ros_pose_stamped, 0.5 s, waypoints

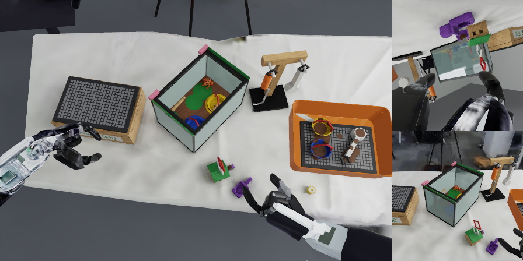R 296 -146 86, 77 57 -29, -51 82 27, 65, tips 19 -17 149, 14 65 149, 0 30 93, -13 21 91, -33 33 92. L 334 236 108, 20 -74 -64, 96 26 0, 34, tips 19 9 148, 29 64 138, 28 31 78, 40 30 74, 52 31 72. Camera 143 -19 770, 37 5 -93, 12 -99 0
right_pose: {position: {x: 0.2963, y: -0.1464, z: 0.0856}, orientation: {x: -0.141, y: 0.791, z: 0.266, w: 0.532}}
right_gripper: {position: 0.0655}
right_thumb: {thumb_x: 0.0195, thumb_y: -0.0173, thumb_z: 0.1489}
right_index: {index_x: 0.0141, index_y: 0.0652, index_z: 0.1485}
right_middle: {middle_x: -0.0002, middle_y: 0.0298, middle_z: 0.0927}
right_ring: {ring_x: -0.0132, ring_y: 0.0206, ring_z: 0.0911}
right_little: {little_x: -0.0334, little_y: 0.0327, little_z: 0.0923}
left_pose: {position: {x: 0.3339, y: 0.2364, z: 0.1081}, orientation: {x: 0.550, y: 0.720, z: -0.255, w: 0.337}}
left_gripper: {position: 0.0335}
left_thumb: {thumb_x: 0.0186, thumb_y: 0.0089, thumb_z: 0.1480}
left_index: {index_x: 0.0292, index_y: 0.0640, index_z: 0.1376}
left_middle: {middle_x: 0.0281, middle_y: 0.0314, middle_z: 0.0784}
left_ring: {ring_x: 0.0398, ring_y: 0.0302, ring_z: 0.0744}
left_little: {little_x: 0.0516, little_y: 0.0315, little_z: 0.0723}

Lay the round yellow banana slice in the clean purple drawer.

right_pose: {position: {x: 0.2975, y: -0.1723, z: 0.0769}, orientation: {x: 0.058, y: 0.837, z: 0.300, w: 0.454}}
right_gripper: {position: 0.0593}
right_thumb: {thumb_x: 0.0195, thumb_y: -0.0171, thumb_z: 0.1490}
right_index: {index_x: 0.0138, index_y: 0.0632, index_z: 0.1485}
left_pose: {position: {x: 0.3339, y: 0.2366, z: 0.1081}, orientation: {x: 0.550, y: 0.720, z: -0.255, w: 0.337}}
left_gripper: {position: 0.0362}
left_thumb: {thumb_x: 0.0185, thumb_y: 0.0097, thumb_z: 0.1478}
left_index: {index_x: 0.0292, index_y: 0.0639, index_z: 0.1376}
